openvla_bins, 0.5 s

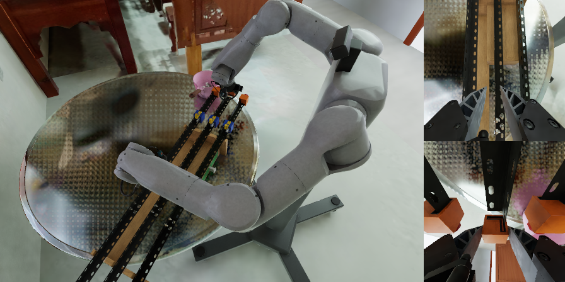R 105 -263 1273, 22 15 96, -90 -34 26, 40. L -180 156 889, 12 36 93, 91 34 -25, 25. Camera 940, 0 -62 -78

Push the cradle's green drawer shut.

128 128 128 128 128 128 0 129 131 133 128 128 128 81
